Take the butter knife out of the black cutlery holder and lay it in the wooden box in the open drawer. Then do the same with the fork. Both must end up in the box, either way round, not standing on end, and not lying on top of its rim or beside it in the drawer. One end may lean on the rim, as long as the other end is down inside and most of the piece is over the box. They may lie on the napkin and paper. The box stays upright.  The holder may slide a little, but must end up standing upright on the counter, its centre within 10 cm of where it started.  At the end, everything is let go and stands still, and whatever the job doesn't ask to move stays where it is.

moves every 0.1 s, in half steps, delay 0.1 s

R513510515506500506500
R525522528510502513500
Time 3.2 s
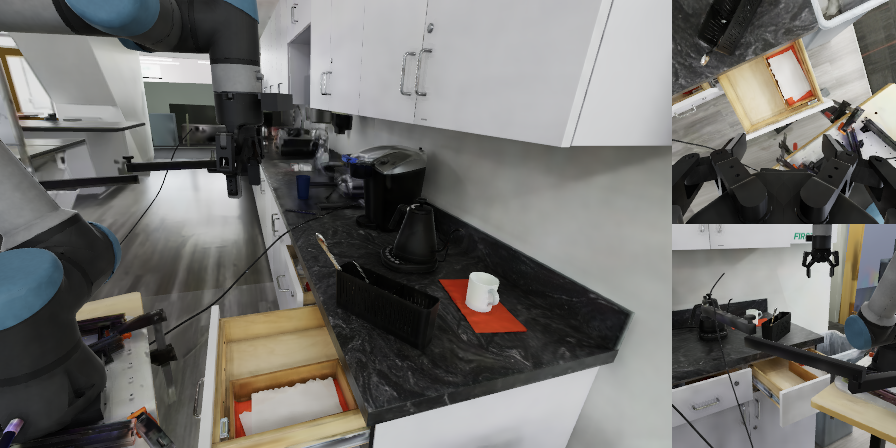C521 R463541391502600500488500401085

R551542557523504526495
R573560580531506539495
R592576599540510548478
R602586613544512555478
R608592619548516558466
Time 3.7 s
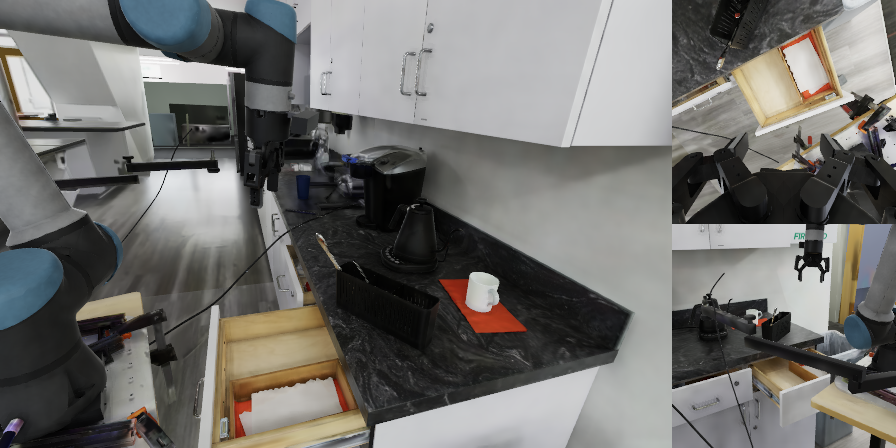C521 R471547400488599512485510402081

R612594624548518560467
R608590619548520558479
R604586612544522555484
R587572592535520546500
R571558574528516537500
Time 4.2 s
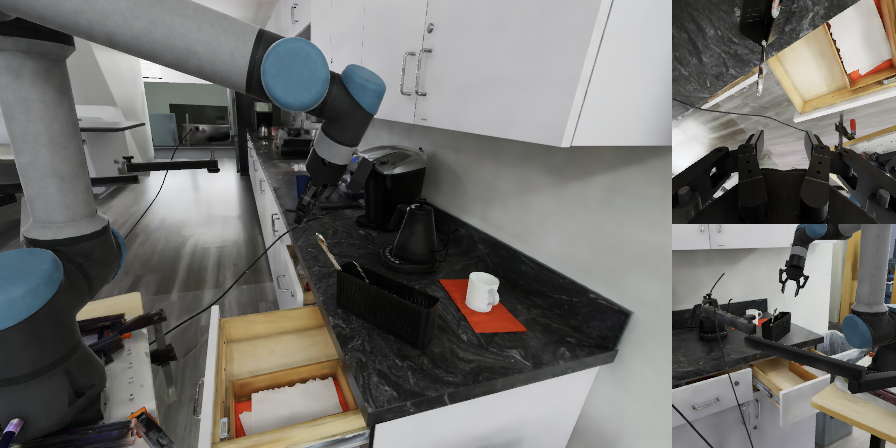C521 R487561418463585537471527408047

R547540548518512526500
R528526529512508517500
R515514514507504510500
R506508506504502505500
R503504503
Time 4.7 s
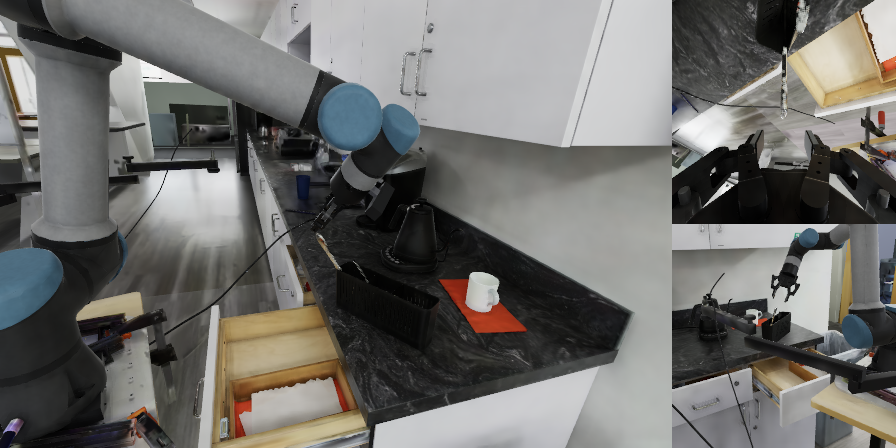C521 R494566426455576547462532413047

hold
hold
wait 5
R499510503502498508500
R500520506507494515500
R502542514513490529500
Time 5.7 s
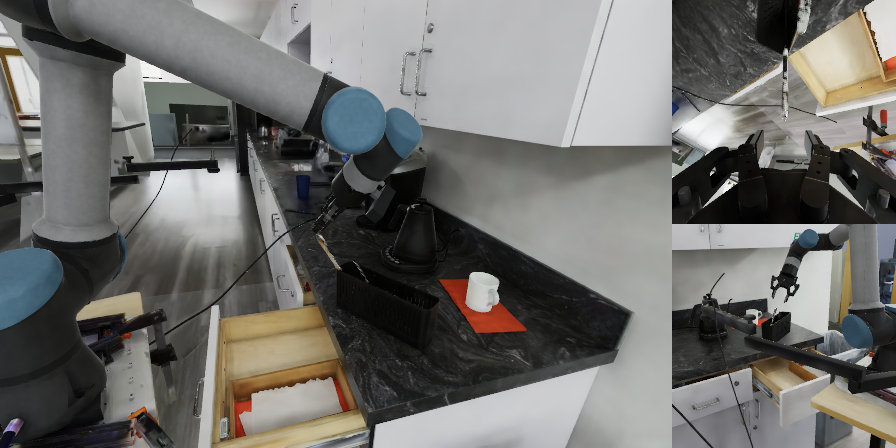C521 R494567426454575548462532413047

R506560519517486541500
R507572523522482550500
R508580525524480555500
R507570523522482550500
R506560519519486542500
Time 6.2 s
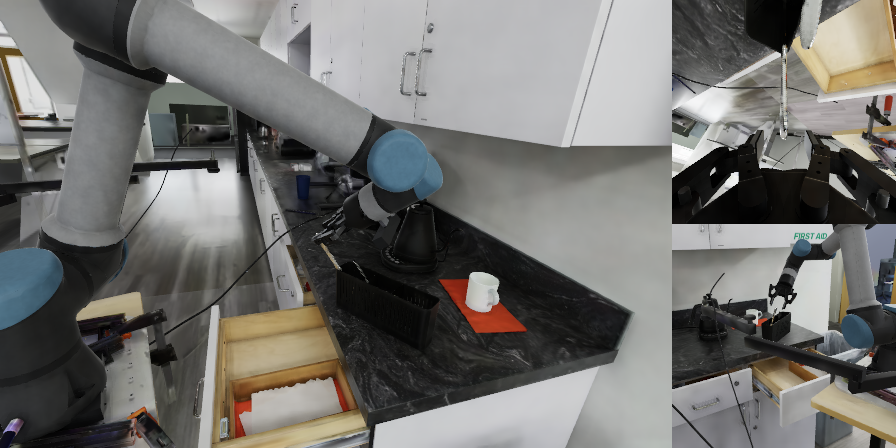C521 R495576428436559550462531413047

R505544515514490531500
R502532512511492522500
R500522508507494515500
R500514506505496509500
R499508504502498506460
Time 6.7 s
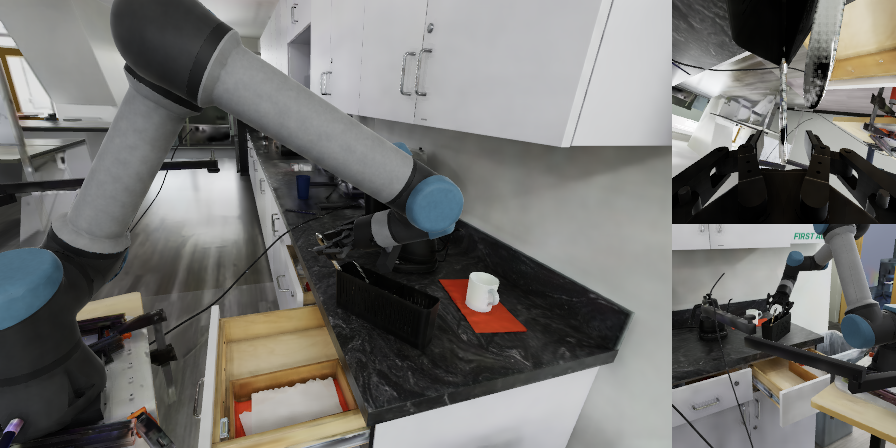C521 R496582430425544550461532413047

R499506504501498504460
R499504504501498502460
R499502503
R499502503500500500466
R499500503500500500480
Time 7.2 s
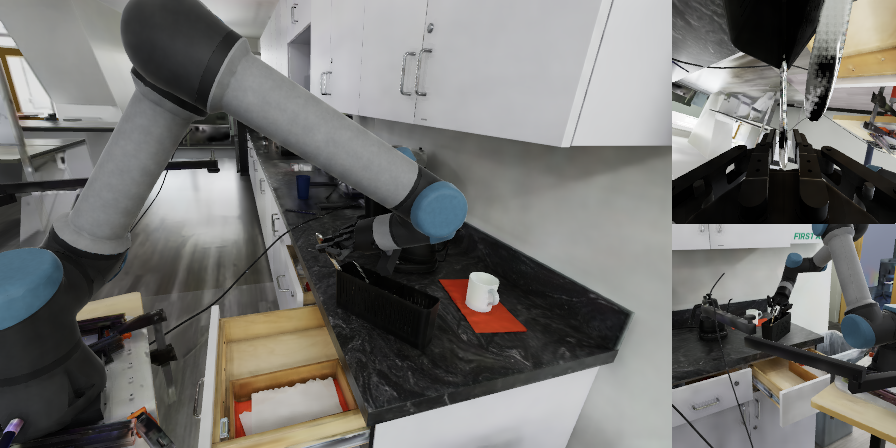C521 R496583431424542549461532413015

R498500501500500500491
R498500501500500500491
R498500501500500500491
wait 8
R495472497
R489446497501500496491
R469400493502500487491
R446362489504500478491
R426352485504500467491
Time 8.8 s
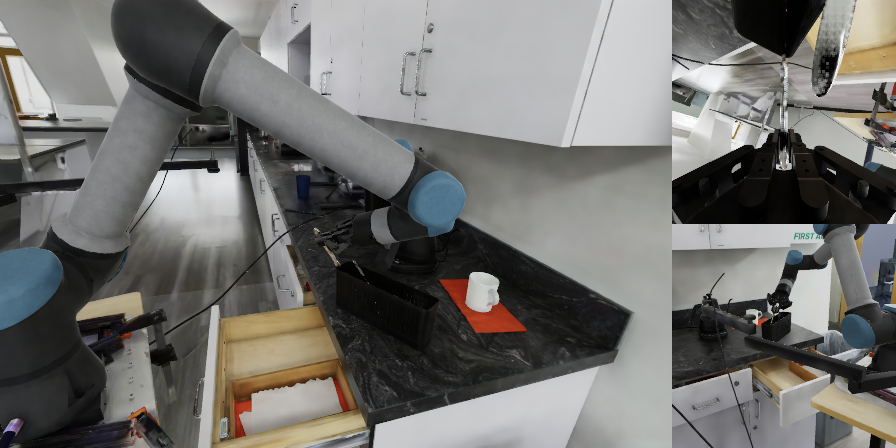C521 R494578431424543549462532413010

R413354483508500458491
R428392485506500465491
R450428488504500474491
R472460492503500484491
R486478494502500493491
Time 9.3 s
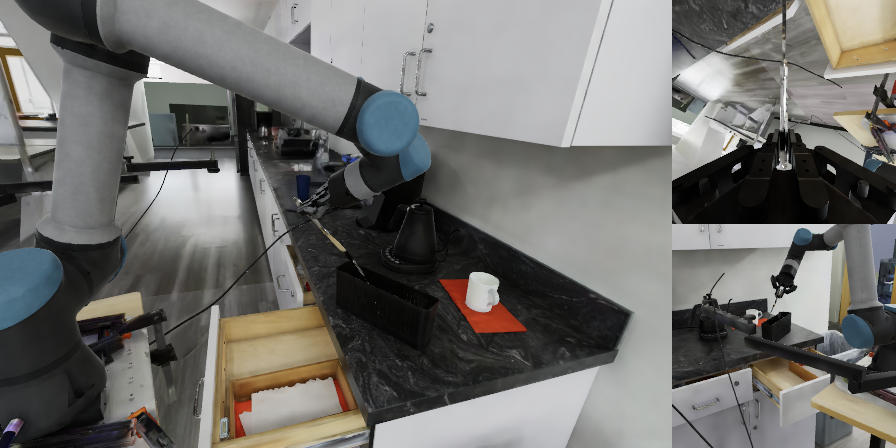C521 R484560429432554551468541414010

R494488495
R499494496
R501496497
hold
hold
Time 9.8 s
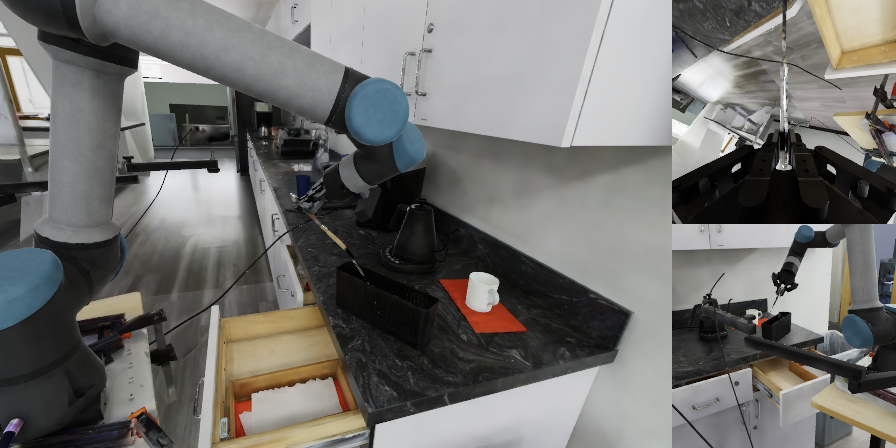C521 R482558429434555551469542415010

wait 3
R482500483498494492491
R463502463496486487491
R433516427492472475491
R407528397491462465491
R398562375488454462491
R398592362486452462491
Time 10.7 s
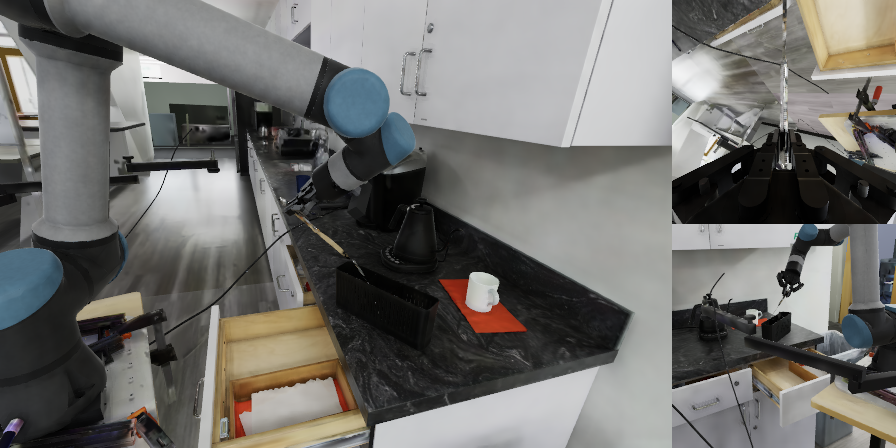C521 R476559421434562543481542411010

R411624362484452467491
R423646367483454472491
R437664373482456476491
R447676378483458478491
R460684385483460478491
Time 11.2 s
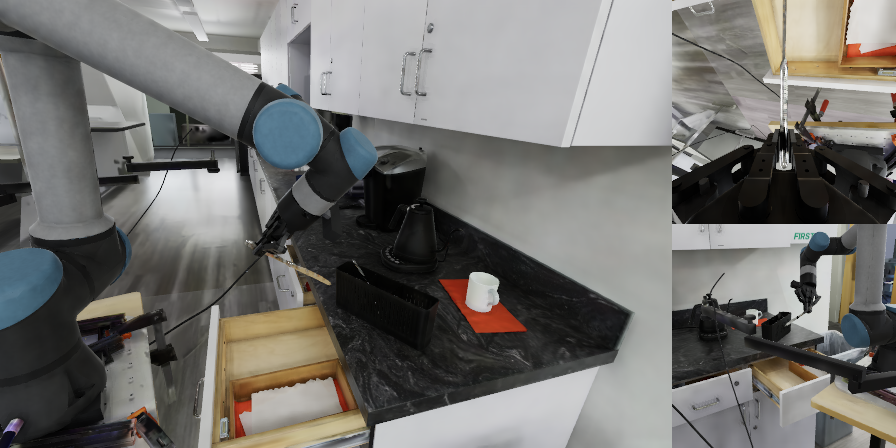C521 R462580399438576520512534407010

R468690391484462476491
R481696399485464473491
R494700406487466471491
R507704416489468466491
R518708423491470463491
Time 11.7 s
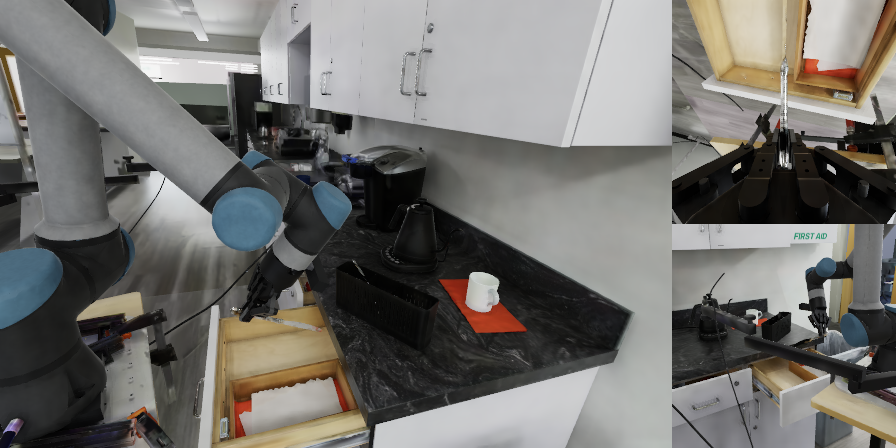C521 R460605385446584504532525409010

R527708439495470456491
R531710453498472448491
R526692469502476445491
R519674481505482442491
R508642491509488447491
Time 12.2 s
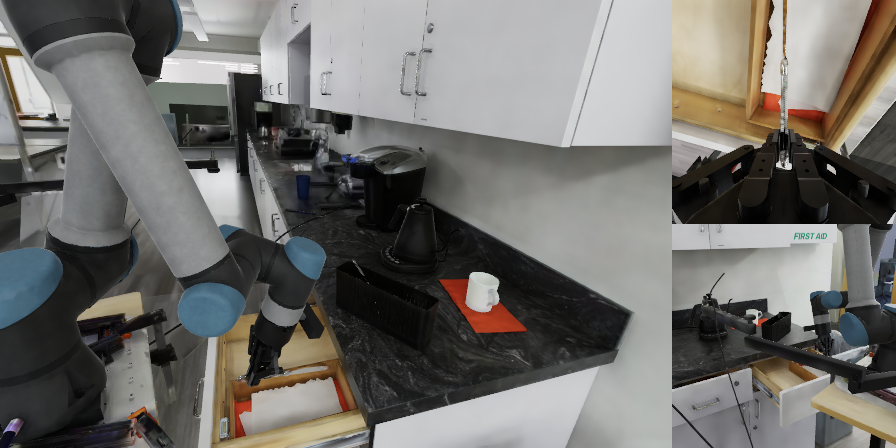C521 R465637377467594495550513414010

R497614499510494451491
R492586502510498459491
R489568505508500466491
R489550505508502472491
R489540505506502477491
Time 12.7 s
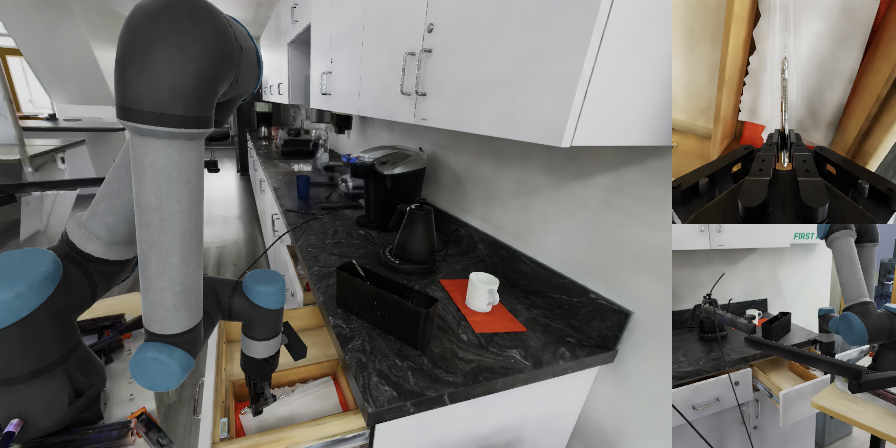C521 R466654376492600499555504417010

R489532505505502482491
R489526505503502484491
R491518505503502491491
R493512504502502493491
R494506502
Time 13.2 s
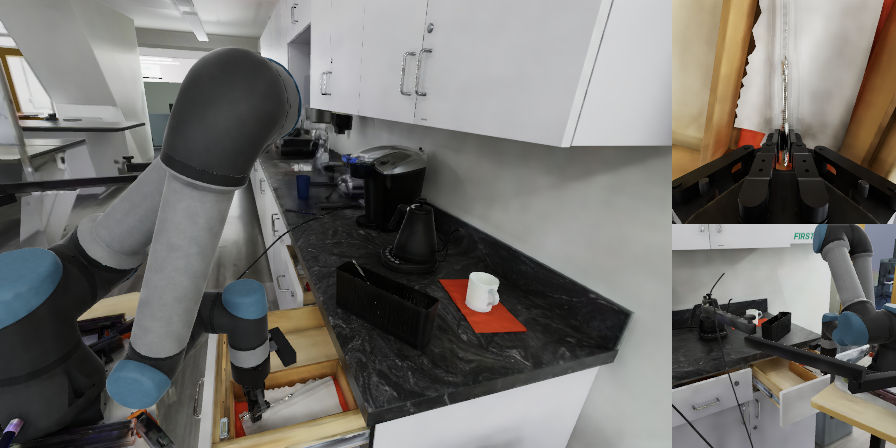C521 R465658377501600501554500416010

R494502502
R494502502
R494500502
R496500501
hold
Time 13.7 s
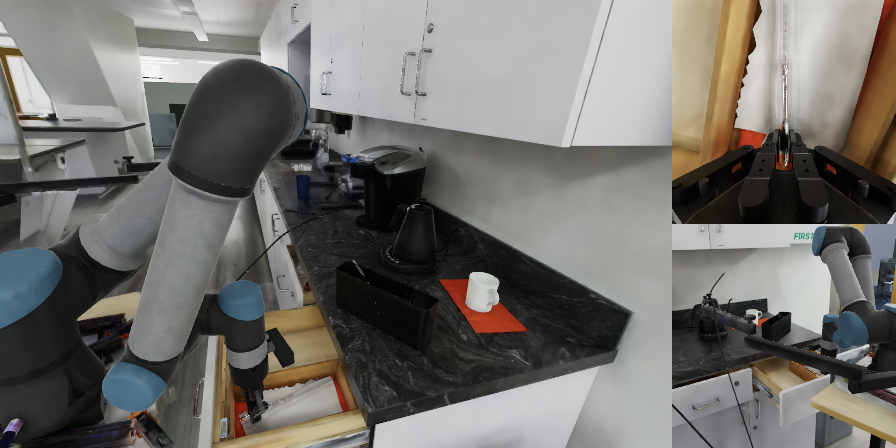C521 R464659377503600502554500416010

hold
hold
R500500500500500500516
R500500500500500500516
R500500500500500500516
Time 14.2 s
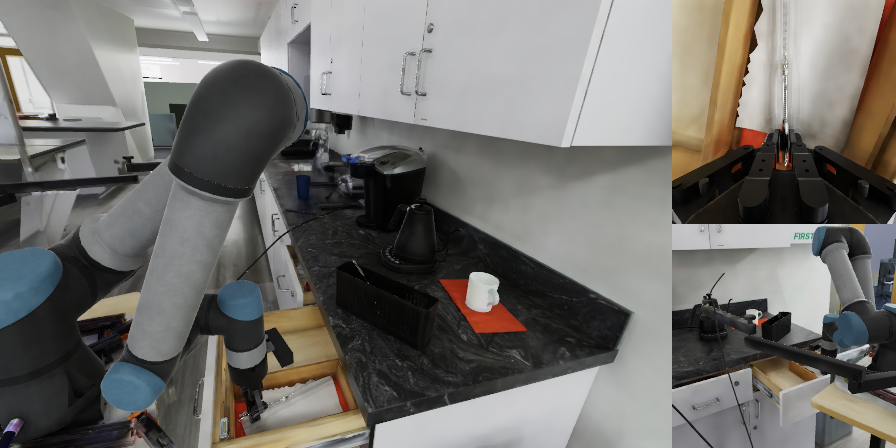C521 R464659377502600502554500416010

R500500500500500500516
R500500500500500500509
hold
hold
hold
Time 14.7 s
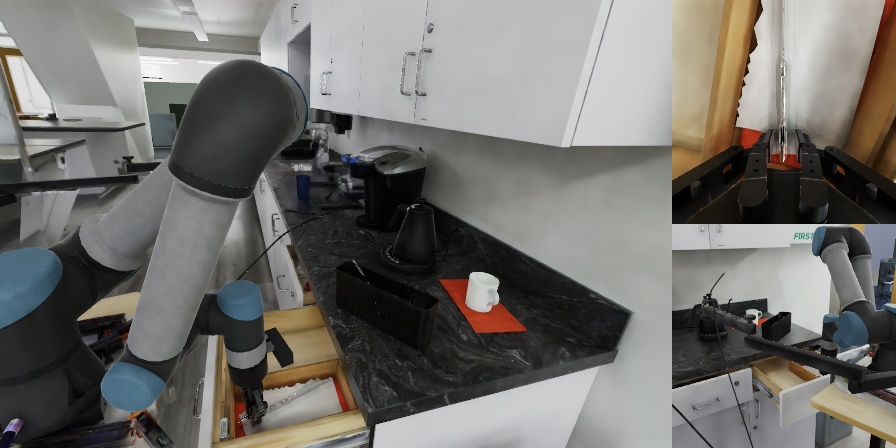C521 R464659377502600502554500416025

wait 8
R509476508499504504500
R517454516498510507500
R535408531496520514500
R550370545496528520500
R562338556493534525500
R568316565494538529500
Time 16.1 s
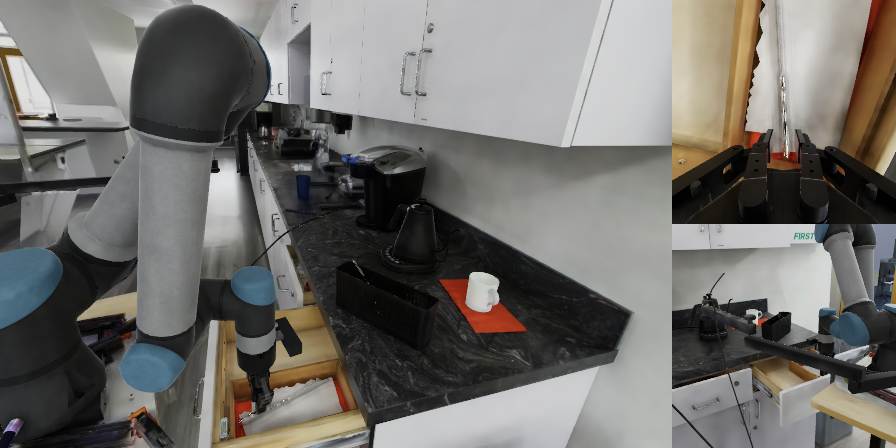C521 R468649381496600501546503411025

R570302570493540531508
R574296575493542531508
R576294581492542534514
R579296586492542536514
R584304595492542540513
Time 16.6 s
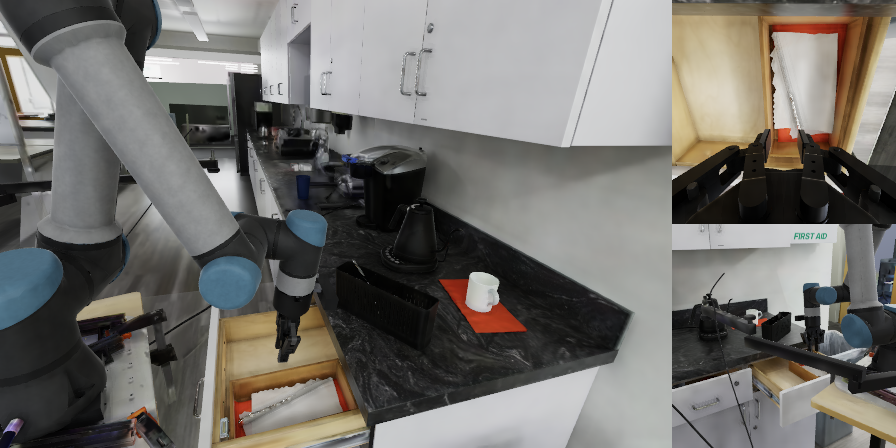C521 R479624390480598500527505404032

R588310602490540543512
R595320611490538547509
R601330615489538552508
R603344617489534554500
R605358614491534553500
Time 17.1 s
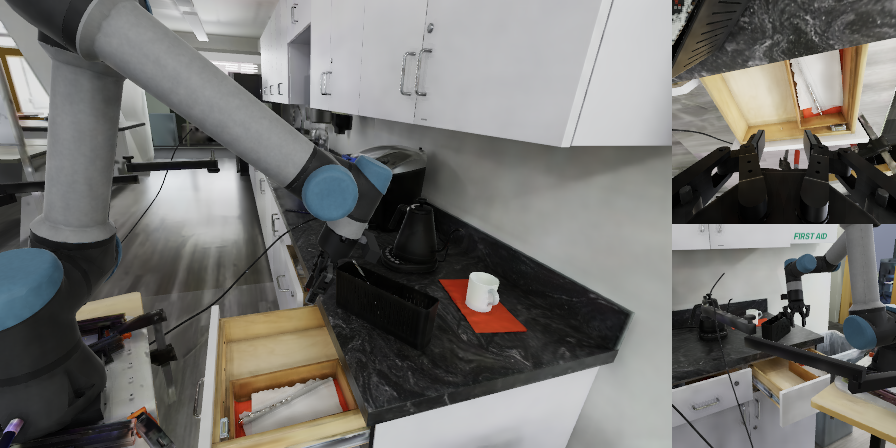C521 R493597405459591502505505400046

R591384597493528546500
R578408581495522539500
R553440555498514526500
R532464534499508517500
R517480520499504509500
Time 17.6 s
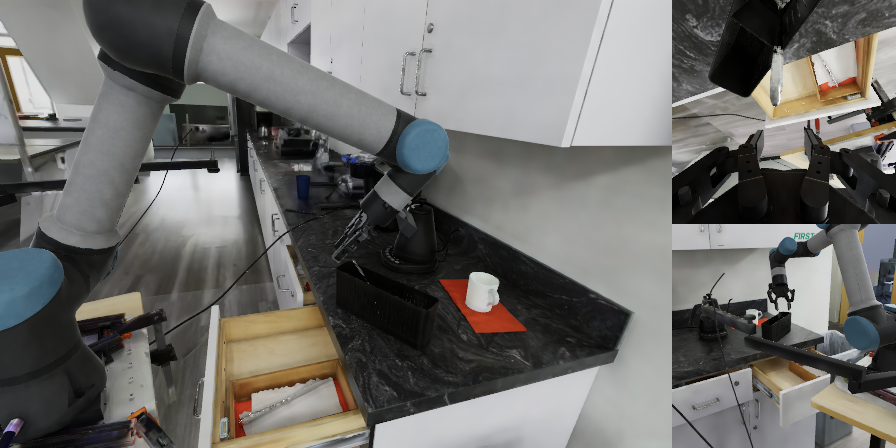C521 R505581418440580506491501400047

R507490510
R502494506
R501496504
hold
hold
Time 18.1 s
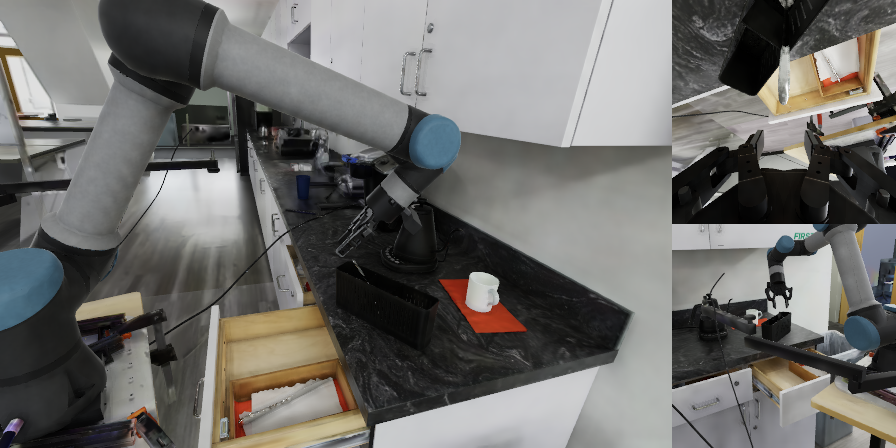C521 R507579420438578507490500401047

hold
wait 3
R508514500500500508500
R518528498503500516500
R536548495503500530500
R553566494505500542500
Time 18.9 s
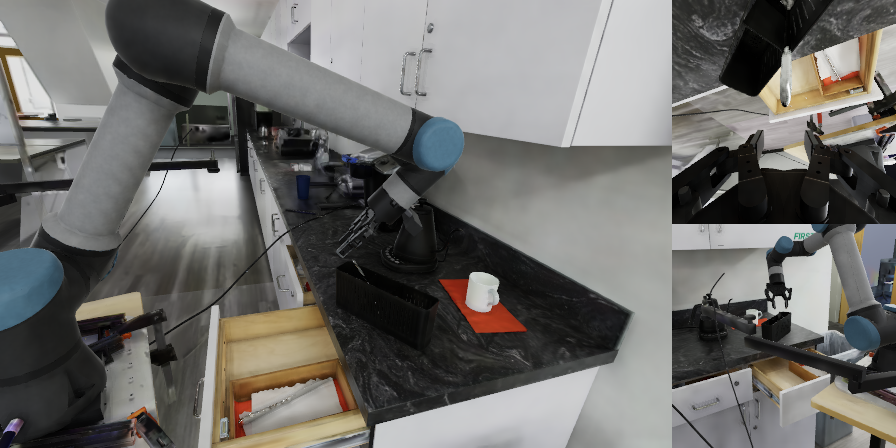C521 R508580420435576507490500401047

R554568492505500544500
R550564493505500542500
R540550494504500532500
R530536495503502524500
R520524496501502516500
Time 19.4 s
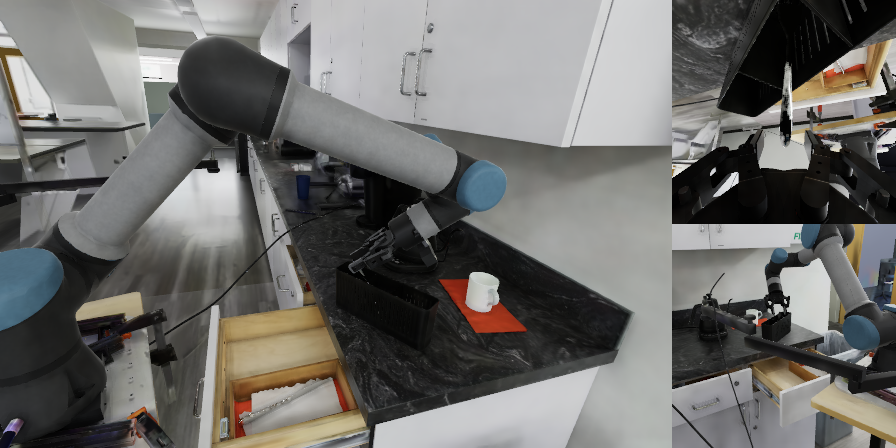C521 R515589420421561508490500400047

R513516496502502512500
R510510497500500508460
R505506496501500504460
R503504497501500502460
R503502497
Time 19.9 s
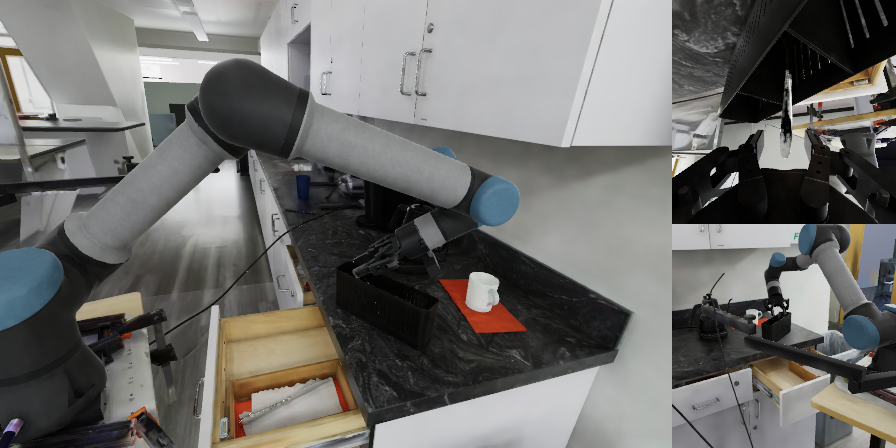C521 R516592420418556508490500401034

R503502497500500500466
R501500497500500500481
R501500497500500500488
R501500497500500500488
R499500498500500500488
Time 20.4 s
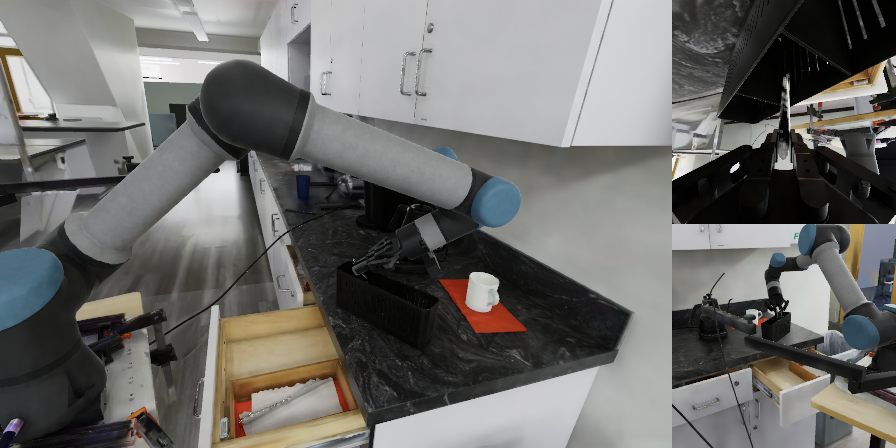C521 R517592419418556509490500401012

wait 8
R490480503500500494490
R480462504498500486490
R458438507497500470490
R438420509496500453490
R423416509494500439490
R415418510493500431490
R421432510493500431490
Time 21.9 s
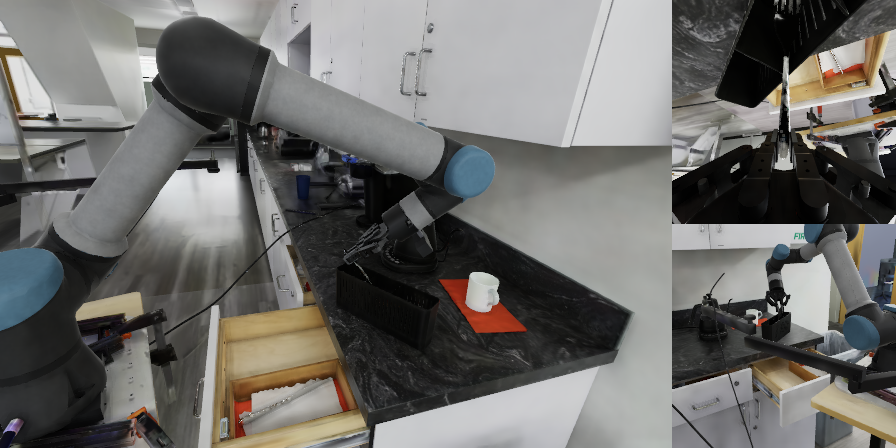C521 R510584420428569507490500401012

R430444509494500435490
R450460507495500451490
R466474506498500467490
R480484504498500482490
R490490503499500490490
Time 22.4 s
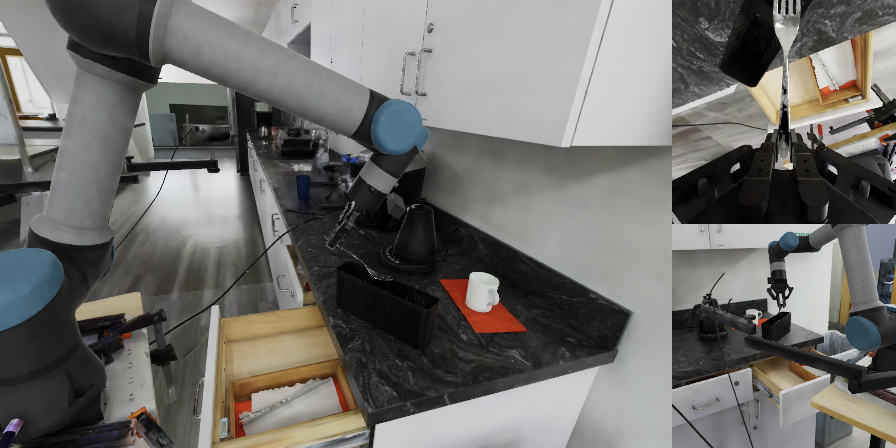C521 R501577420452587505490500401012

R495492504
R499494503
R499494503
R501496502
hold
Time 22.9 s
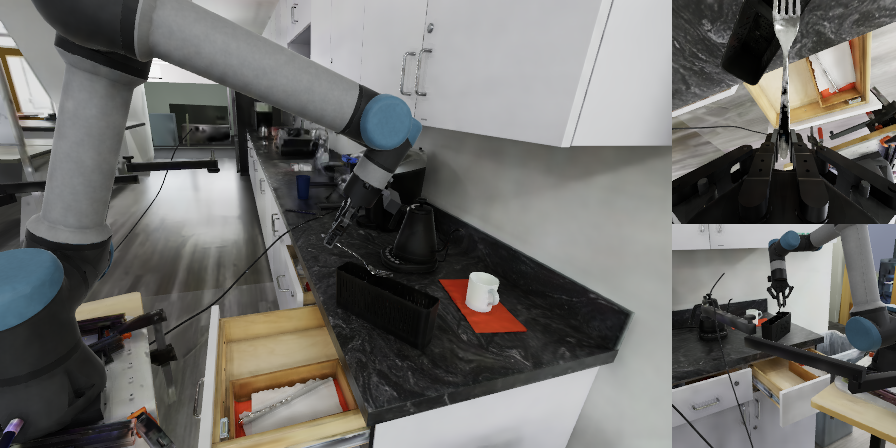C521 R500576421454589505490500401012

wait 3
R482504483500498492490
R461508464498498482490
R425528433497496470490
R397548406495494458490
R378580389496492455490
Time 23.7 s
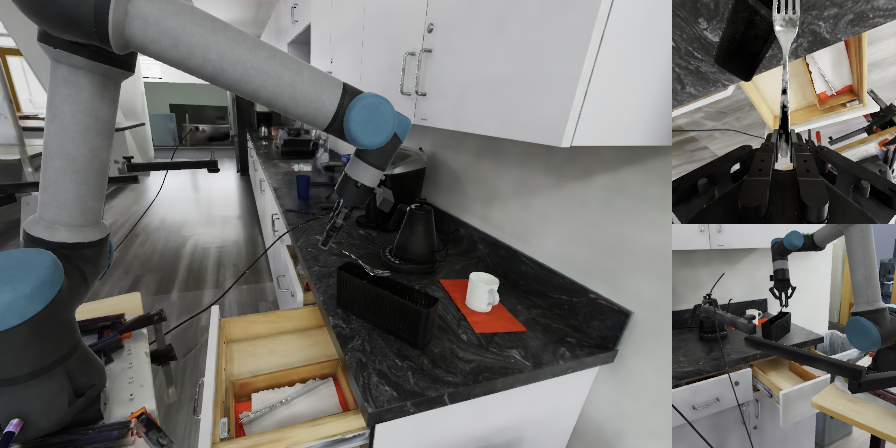C521 R496577417460591504491500400012

R369606382497490457490
R371630381497488463490
R374646384498488467490
R379660389498488473490
R387668393499486475490
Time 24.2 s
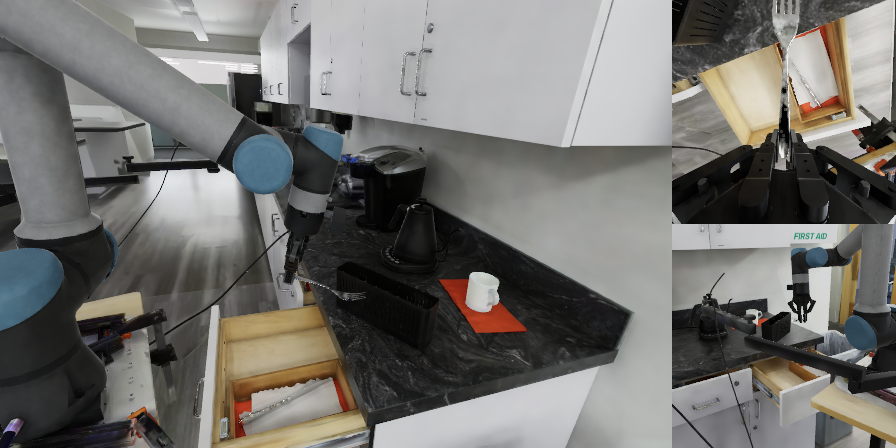C521 R478592401479598501496500400012

R399678397500486479490
R410686400500484479490
R433694408500480481490
R454702412500478481490
R481692426501476483490
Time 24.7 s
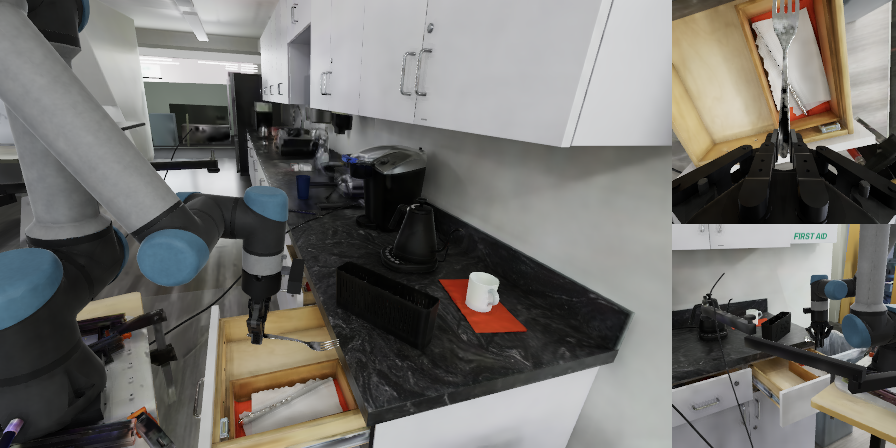C521 R465619386491600500504500400012

R503682436503476482490
R518656450502478485490
R527636460502480487490
R528612470503484489490
R529594478503486491490
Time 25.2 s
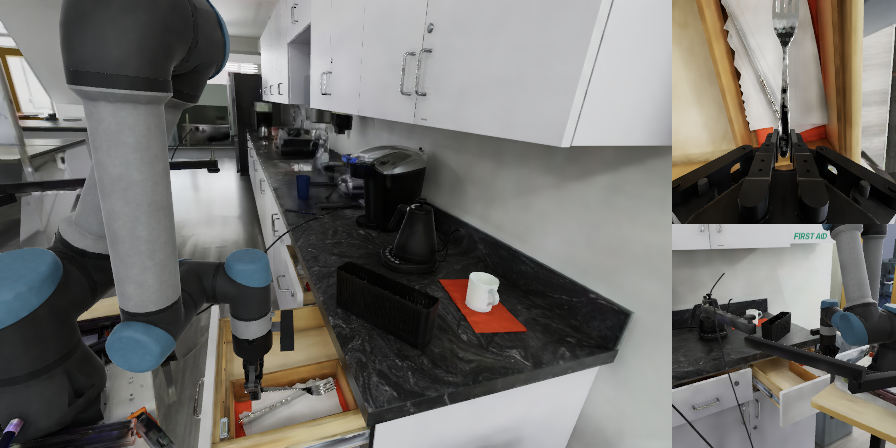C521 R466645377500600500516500401012

R528576483502488493490
R526562488502490493490
R522550489501492496490
R518542492501494496490
R513528494
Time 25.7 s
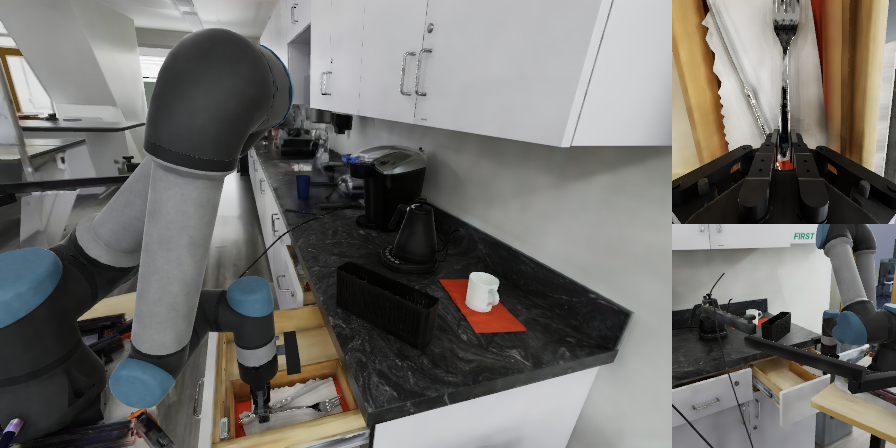C521 R471656374504600501522500403012

R507520496
R503512497
R499506498
R498504501
hold
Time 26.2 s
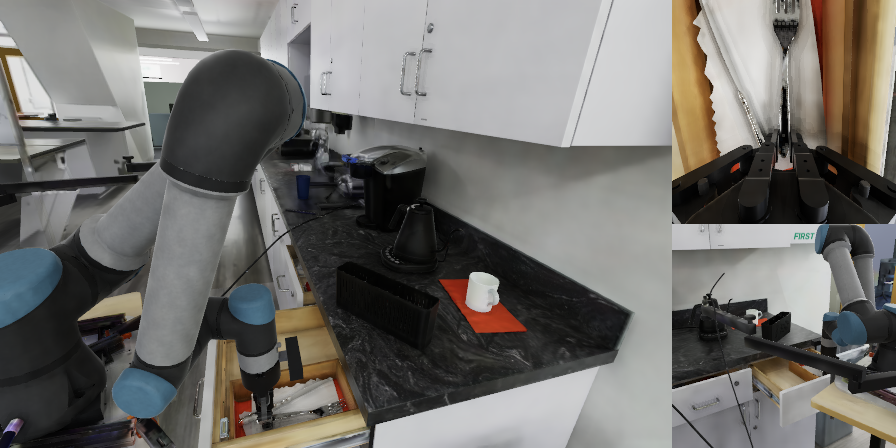C521 R472659374506600501524500403012

hold
R498502501501500502514
R500500500501500502514
R500500500500500500514
R500500500500500500514
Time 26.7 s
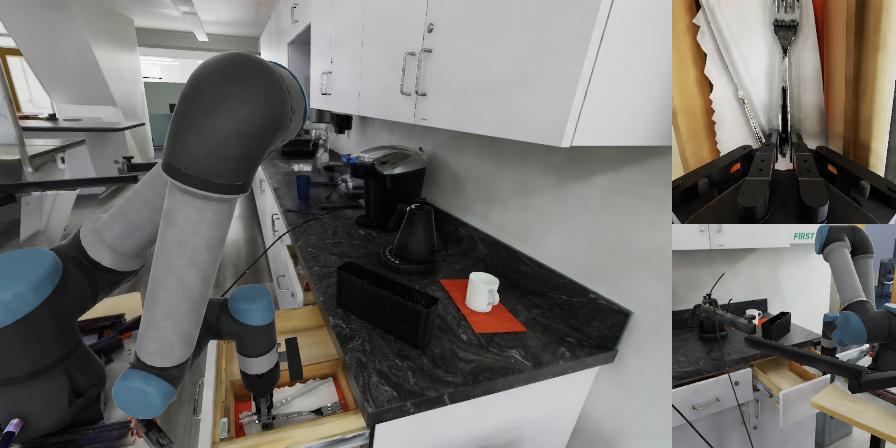C521 R472659374505600501524500403014

R502498499500500500508
hold
hold
hold
hold
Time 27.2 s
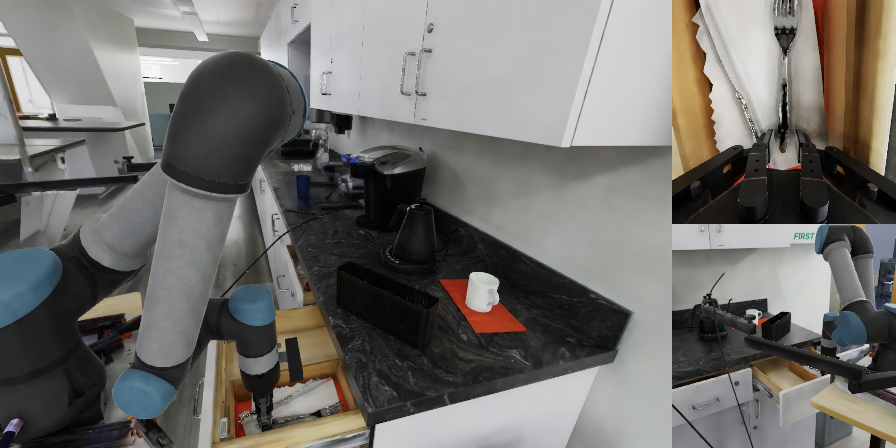C521 R472659374505600501524500403026

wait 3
R500478500
R500454500
R498408501500500500513
R496368499500500500513
R496336499500500500540
